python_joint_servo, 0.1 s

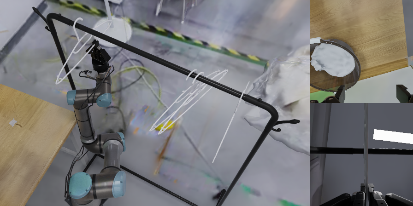R joints 227 -216 114 -168 -90 -35, 290 -746 576, 1 0 100, -98 -19 1, 8. L joints 73 -125 111 -103 -81 -15, 379 356 436, 48 2 -88, -1 100 1, 87. Camera -566 -134 1671, 34 -42 -84, -76 -65 1
right.servo_j([3.958, -3.778, 1.998, -2.934, -1.578, -0.615])
right.gripper.move(0.008)
left.servo_j([1.271, -2.186, 1.932, -1.791, -1.411, -0.265])
left.gripper.move(0.087)

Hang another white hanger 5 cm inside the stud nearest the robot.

right.servo_j([4.010, -3.798, 1.969, -2.884, -1.578, -0.653])
right.gripper.move(0.000)
left.gripper.move(0.088)
